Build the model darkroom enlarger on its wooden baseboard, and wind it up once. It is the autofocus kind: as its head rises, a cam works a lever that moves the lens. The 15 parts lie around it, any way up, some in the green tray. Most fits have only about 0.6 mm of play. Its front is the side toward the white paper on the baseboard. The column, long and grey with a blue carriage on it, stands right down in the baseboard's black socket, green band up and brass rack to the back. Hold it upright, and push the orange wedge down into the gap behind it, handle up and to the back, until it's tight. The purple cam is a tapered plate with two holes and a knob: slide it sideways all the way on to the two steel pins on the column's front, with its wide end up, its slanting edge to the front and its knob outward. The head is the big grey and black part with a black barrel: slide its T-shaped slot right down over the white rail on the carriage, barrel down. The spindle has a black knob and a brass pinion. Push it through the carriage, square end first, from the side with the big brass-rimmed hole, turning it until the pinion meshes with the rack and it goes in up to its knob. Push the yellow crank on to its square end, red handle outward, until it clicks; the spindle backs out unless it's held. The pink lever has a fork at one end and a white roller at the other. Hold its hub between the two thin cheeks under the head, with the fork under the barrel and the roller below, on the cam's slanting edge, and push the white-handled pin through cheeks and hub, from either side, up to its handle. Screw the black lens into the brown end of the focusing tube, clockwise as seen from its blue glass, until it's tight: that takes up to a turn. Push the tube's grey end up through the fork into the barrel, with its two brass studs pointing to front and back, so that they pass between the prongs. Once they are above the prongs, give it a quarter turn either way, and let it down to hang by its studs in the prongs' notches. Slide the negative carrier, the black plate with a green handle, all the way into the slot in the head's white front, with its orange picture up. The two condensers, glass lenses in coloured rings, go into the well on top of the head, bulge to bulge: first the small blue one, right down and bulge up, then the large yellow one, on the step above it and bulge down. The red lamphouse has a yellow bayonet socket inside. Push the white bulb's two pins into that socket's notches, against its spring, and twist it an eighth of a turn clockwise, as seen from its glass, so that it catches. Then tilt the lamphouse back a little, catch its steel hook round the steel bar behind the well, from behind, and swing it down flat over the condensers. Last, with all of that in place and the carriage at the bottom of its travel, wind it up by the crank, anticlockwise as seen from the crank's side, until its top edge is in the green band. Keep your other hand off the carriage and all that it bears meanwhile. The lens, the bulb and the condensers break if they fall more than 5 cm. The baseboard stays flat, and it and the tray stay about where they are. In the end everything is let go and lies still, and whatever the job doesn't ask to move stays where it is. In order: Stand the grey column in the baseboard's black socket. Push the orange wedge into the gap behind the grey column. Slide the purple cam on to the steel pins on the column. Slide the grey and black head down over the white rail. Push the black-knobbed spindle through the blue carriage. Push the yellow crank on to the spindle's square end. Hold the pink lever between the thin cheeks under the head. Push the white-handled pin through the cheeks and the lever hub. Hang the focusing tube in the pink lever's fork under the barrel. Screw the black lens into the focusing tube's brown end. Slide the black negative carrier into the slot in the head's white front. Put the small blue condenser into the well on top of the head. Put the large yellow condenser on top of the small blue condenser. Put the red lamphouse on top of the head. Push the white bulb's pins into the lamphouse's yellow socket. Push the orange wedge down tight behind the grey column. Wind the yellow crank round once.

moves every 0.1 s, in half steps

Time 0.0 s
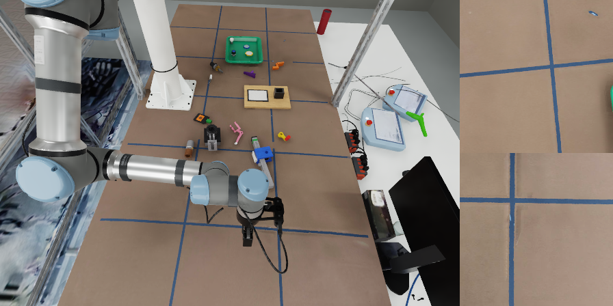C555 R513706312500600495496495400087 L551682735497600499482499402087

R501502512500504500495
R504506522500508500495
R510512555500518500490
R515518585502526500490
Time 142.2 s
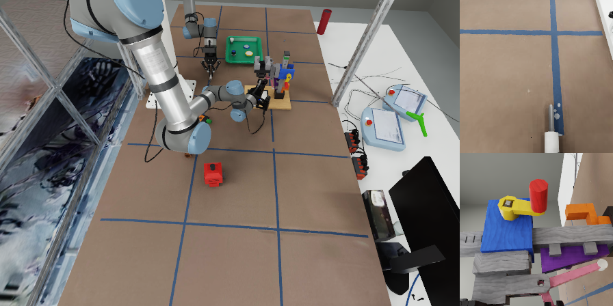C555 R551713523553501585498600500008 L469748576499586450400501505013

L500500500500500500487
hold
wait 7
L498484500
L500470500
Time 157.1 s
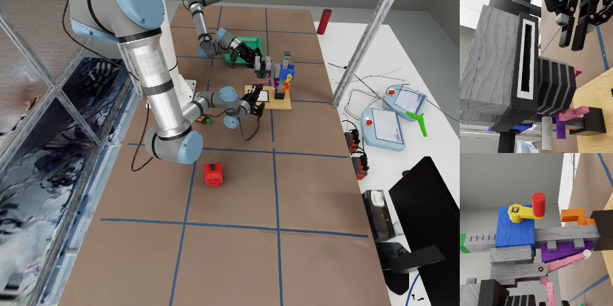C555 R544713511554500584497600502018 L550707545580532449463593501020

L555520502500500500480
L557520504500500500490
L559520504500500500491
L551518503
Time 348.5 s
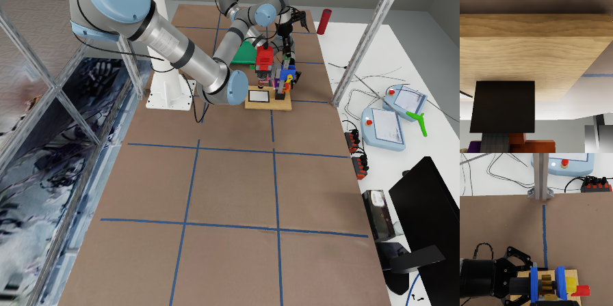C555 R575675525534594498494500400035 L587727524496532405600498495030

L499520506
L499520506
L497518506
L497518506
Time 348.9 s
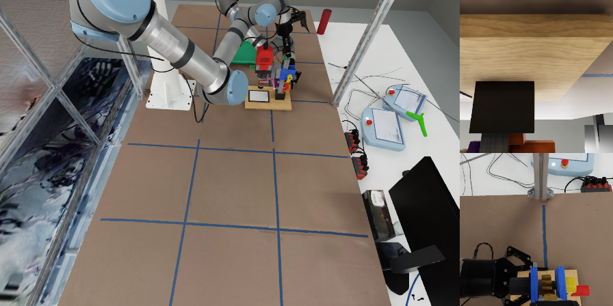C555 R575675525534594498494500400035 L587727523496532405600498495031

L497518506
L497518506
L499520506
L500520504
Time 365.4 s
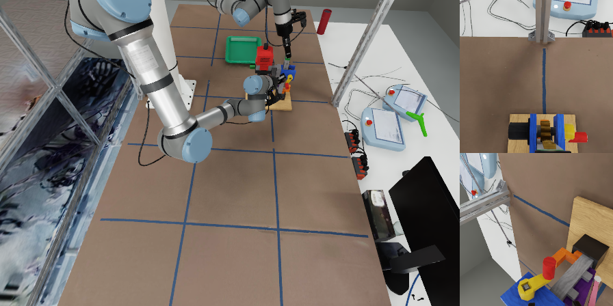C555 R566699501554550567429571505038 L575675525534594498494500400035

L500498500500500498464
L500498500500500500465
L500498500500500500465
L500498500500500500465
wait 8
R506508501 L500500500
R513514505 L500502500
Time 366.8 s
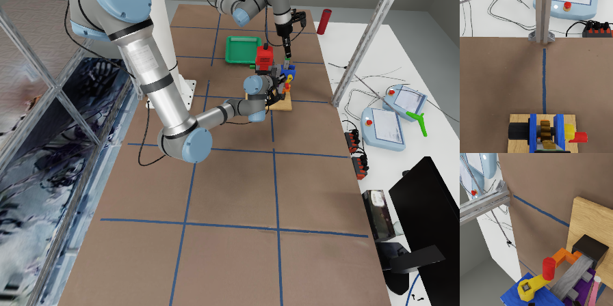C555 R566699500554550567429571505038 L575675525534594498494500400035

R531532509
R548544515
R555550522
R557552526
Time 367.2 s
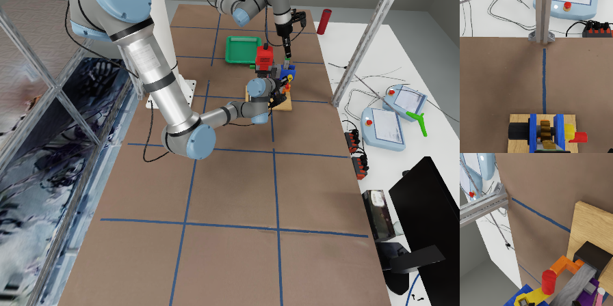C555 R570704502554550567429571504038 L575675525534594498494500400035

R552544533
R544538535
R538532538
R534528539
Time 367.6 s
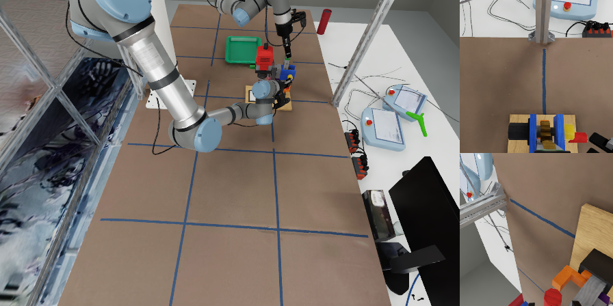C555 R576709505554550567429571505038 L575675525534594498494500400035

R526522535
R519518530
R513512523
R506506515
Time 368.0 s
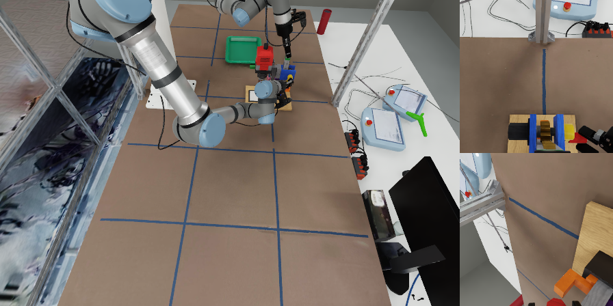C555 R579711508554550567429571505038 L575675525534594498494500400035

R503502510
R501500508
R499500506
R499500506
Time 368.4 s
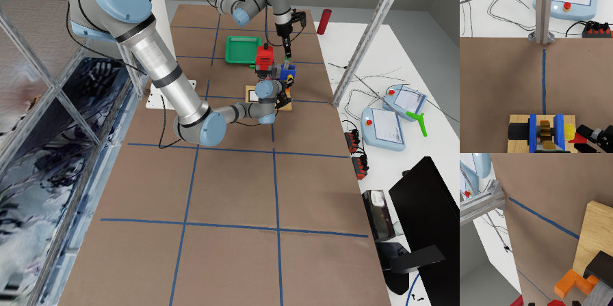C555 R579712509554550567429571505038 L575675525534594498494500400035

R498500504500500500462
R498500504500500500462
R500500502500500500462
R500500500
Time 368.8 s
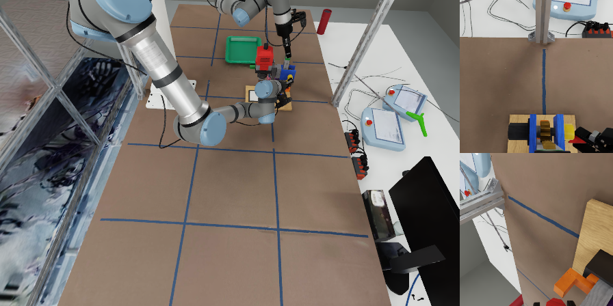C555 R579712510554550567429571505024 L575675525534594498494500400035

R500498500500500500471
R500500500500500500481
R500500500500500500481
R500498500500500500481
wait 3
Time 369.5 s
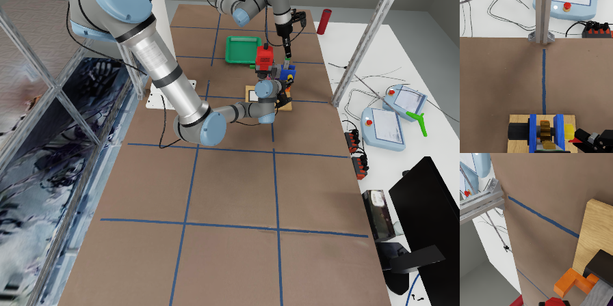C555 R579712510554550567429571505019 L575675525534594498494500400035

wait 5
R502500500
R504500500
R510500499
R518498498
R524494497
R528490497
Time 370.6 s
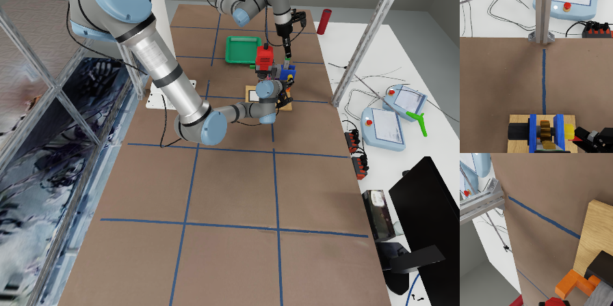C555 R580712510554550567429570504019 L575675525534594498494500400035

R532486497
R534482496
R534478496
R534476496
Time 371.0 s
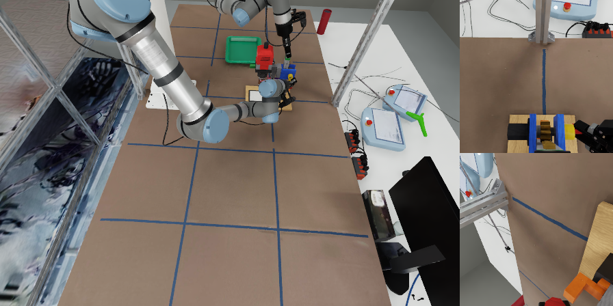C555 R584711509554551567429570504019 L575675525534594498494500400035

R532472497
R532470497
R530466497
R528464497
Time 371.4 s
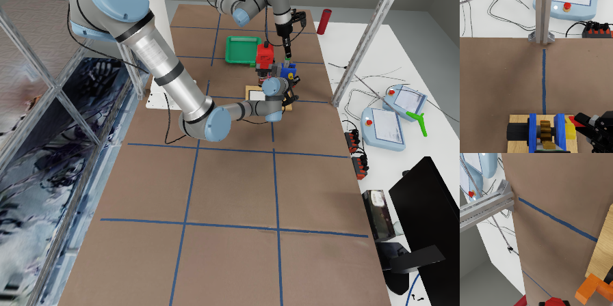C555 R587708509554551567429570504019 L575675525534594498494500400035

R526462497
R524458497
R522456498
R520454498
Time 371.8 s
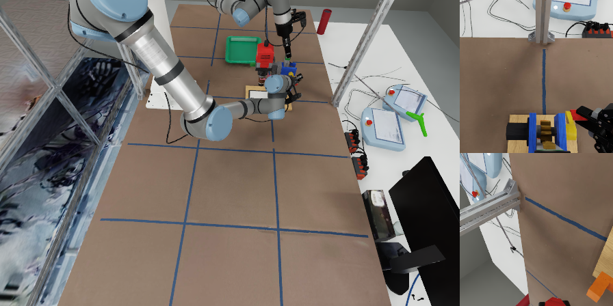C555 R589705509554551567429570504019 L575675525534594498494500400035

R516454500
R514452500
R510452501
R506452501
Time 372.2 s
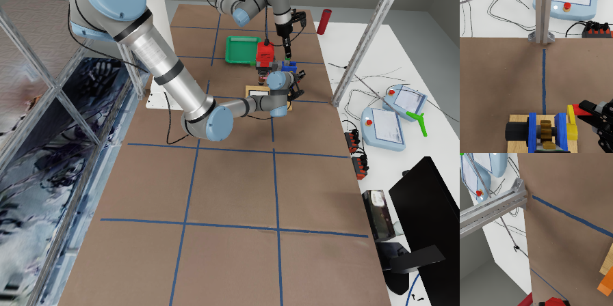C555 R591699509554551567429570504019 L575675525534594498494500400035

R502452500
R500454500
R496454500
R494456501
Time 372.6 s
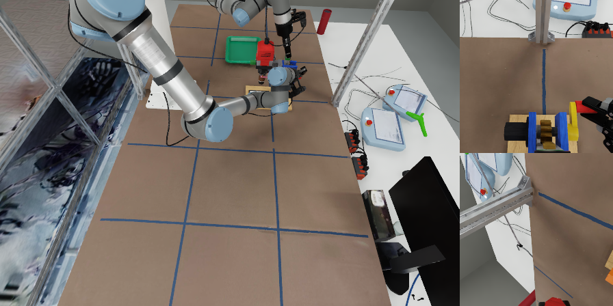C555 R591694509555550567429571505019 L575675525534594498494500400035

R490456501
R488458501
R484460502
R482462502
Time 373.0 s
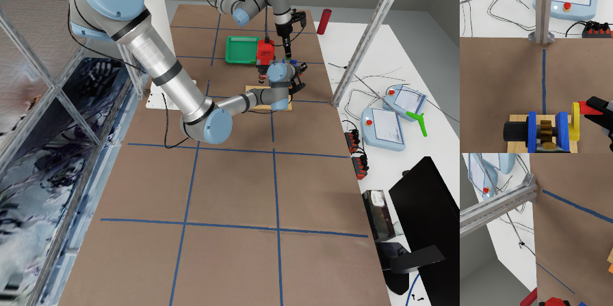C555 R590689509555550567429571505019 L575675525534594498494500400035

R478464502
R476466501
R474468501
R472470501
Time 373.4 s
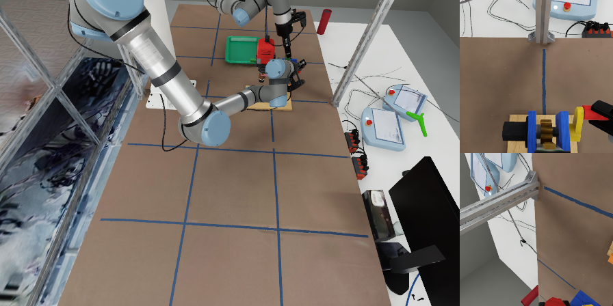C555 R587685509555550567429571505019 L575675525534594498494500400035

R472474501
R470476501
R470480501
R470484501
